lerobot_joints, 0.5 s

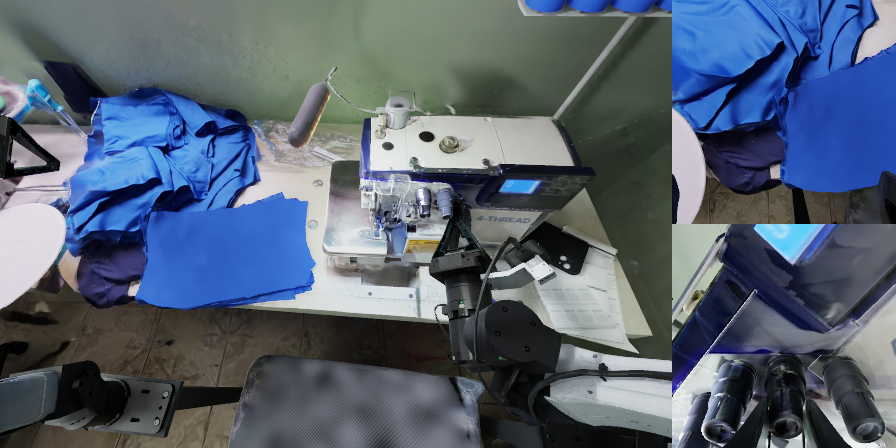R joints 64 98 29 70 65 49, 287 -153 186, 100 -1 0, -1 -65 -76, 18. L joints 14 77 98 -85 5 12, 268 451 318, 45 2 -89, 2 -100 -2, 98. Camera 56 6 575, 50 7 -86, 9 -100 -3
{"right_j1.pos": 64.2, "right_j2.pos": 98.5, "right_j3.pos": 29.0, "right_j4.pos": 69.7, "right_j5.pos": 64.9, "right_j6.pos": 49.5, "right_grip.pos": 19, "left_j1.pos": 13.9, "left_j2.pos": 76.6, "left_j3.pos": 97.8, "left_j4.pos": -85.0, "left_j5.pos": 5.1, "left_j6.pos": 11.9, "left_grip.pos": 100}

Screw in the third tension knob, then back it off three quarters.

{"right_j1.pos": 63.8, "right_j2.pos": 99.3, "right_j3.pos": 29.5, "right_j4.pos": 70.4, "right_j5.pos": 64.9, "right_j6.pos": -12.5, "right_grip.pos": 15, "left_j1.pos": 13.9, "left_j2.pos": 76.6, "left_j3.pos": 97.8, "left_j4.pos": -85.0, "left_j5.pos": 5.1, "left_j6.pos": 11.9, "left_grip.pos": 100}
